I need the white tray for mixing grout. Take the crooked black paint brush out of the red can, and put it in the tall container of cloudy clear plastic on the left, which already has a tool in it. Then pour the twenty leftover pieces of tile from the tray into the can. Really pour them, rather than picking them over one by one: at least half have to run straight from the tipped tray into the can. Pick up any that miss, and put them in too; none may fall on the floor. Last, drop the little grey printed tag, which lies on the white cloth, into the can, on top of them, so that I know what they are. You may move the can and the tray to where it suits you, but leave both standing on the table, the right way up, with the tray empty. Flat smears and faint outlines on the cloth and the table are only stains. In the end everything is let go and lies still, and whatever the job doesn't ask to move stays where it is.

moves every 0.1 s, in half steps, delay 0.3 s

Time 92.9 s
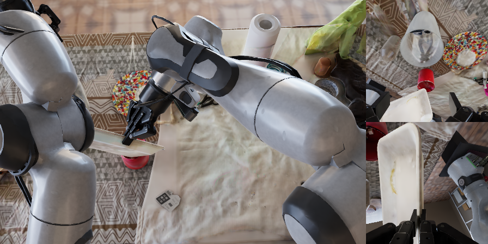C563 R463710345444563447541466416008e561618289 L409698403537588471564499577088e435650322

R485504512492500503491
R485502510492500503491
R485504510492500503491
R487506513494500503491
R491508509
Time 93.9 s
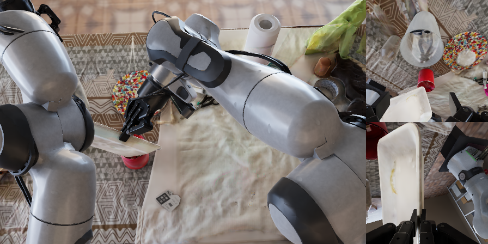C563 R461711348442559444540461417008e557621292 L409698403537588471564499577088e435650322

R504498496
R504498496
R504498496
R505498494
R503498494
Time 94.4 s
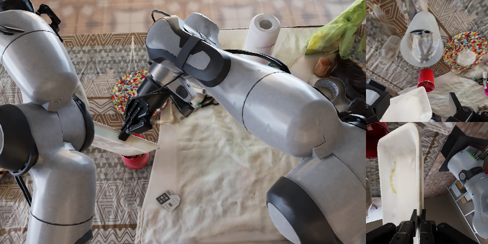C563 R460710349442559444541461417008e557622292 L409698403537588471564499577088e435650322

R503498494
R503498494
R503498494
R502500496
hold
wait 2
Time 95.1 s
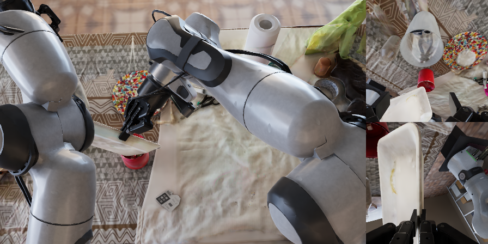C563 R461710348442559444541461417008e557621292 L409698403537588471564499577088e435650322

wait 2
R500502496504498500491
R503502490508496501491
R508502477518490500491
R516502465526484501491
R523504452536478500491
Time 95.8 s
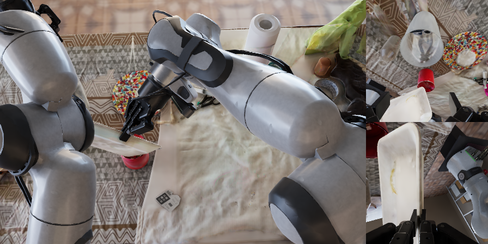C563 R461710348442559443542462418008e558621292 L409698403537588471564499577088e435650322

R526504442544474501491
R536506442548472501491
R544508442550470503491
R565518459548470507491
R583526473547470509491
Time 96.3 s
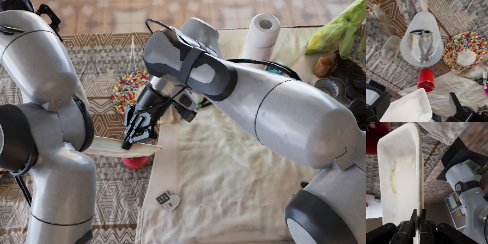C563 R463710342447565446551474418008e562618287 L409698403537588471564499577088e435650322

R595536492543474513491
R600540505539476514491
R597538512535480514491
R599538518533480514491
R598538522533480514491
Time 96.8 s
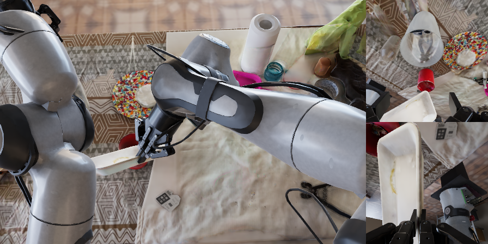C563 R473713335452576456567498425008e573612278 L409698403537588471564499577088e435650322

R596536522533480514491
R596536522533482514491
R596536522533480514491
R596534522533480514491
R596534524533480514491
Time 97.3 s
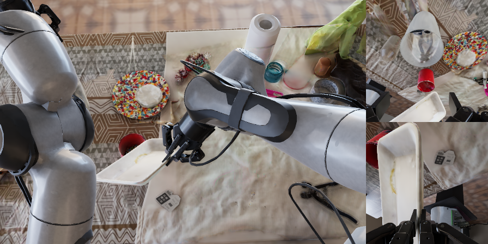C563 R491721337449578464576520438008e584610273 L409698403537588471564499577088e435650322

R596534526533480514491
R596532526533480514491
R596534526531482513491
R596534526531482513491
R594536526531482513491
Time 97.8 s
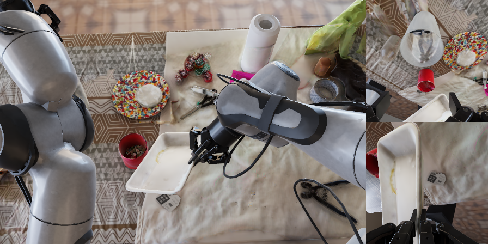C563 R508729339445579471579538452008e591610270 L409698403537588471564499577088e435650322

R594538526529484511491
R592538528529484511491
R591540530527486511491
R566528527521490508491
R567530529519492506491
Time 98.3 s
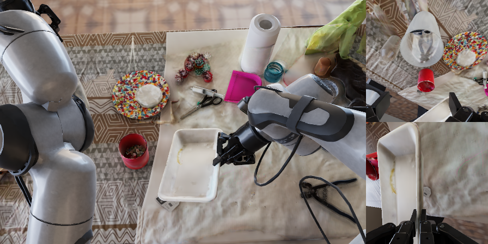C563 R525736342441578477580551469008e596610269 L409698403537588471564499577088e435650322

R569536531519492506491
R581544535521490506491
R569540533516494504491
R573544534516492504491
R575546534515490506491
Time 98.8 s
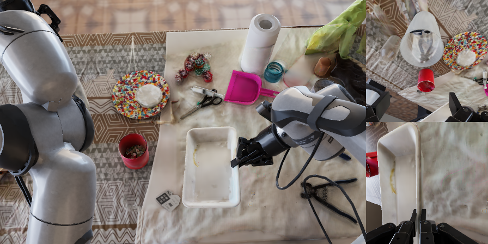C563 R537742343438576481578560483008e598611270 L409698403537588471564499577088e435650322

R585550533517488508491
R573540532514492505491
R577542536514490503491
R580542541515488506491
R588548542517488506491
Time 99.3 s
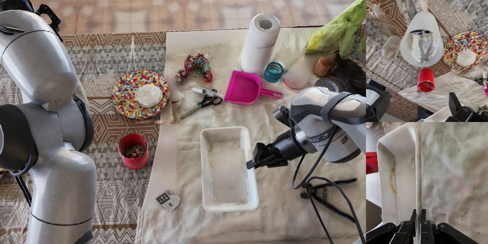C563 R550749345435574485575565493008e595611275 L409698403537588471564499577088e435650322

R574542538512490503491
R576552538512490501491
R574558538512488501491
R565552535510490501491
R557560530506492499491
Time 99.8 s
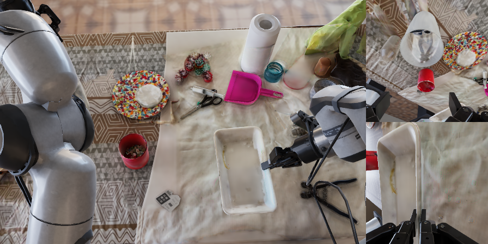C563 R561756347431572488572570504008e588613285 L409698403537588471564499577088e435650322

R545568529504494498491
R530568525502496498491
R522568522
R518558522
R516546522
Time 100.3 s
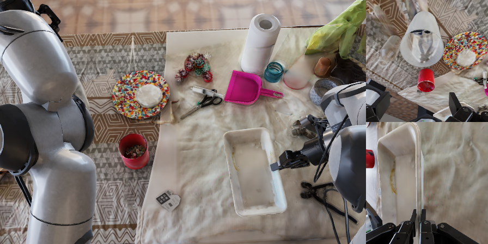C563 R569764349430571490570571510009e581618297 L409698403537588471564499577088e435650322

R514530524
R514518524
R514510524502498498517
R512506521502498500517
R512506521502500500517
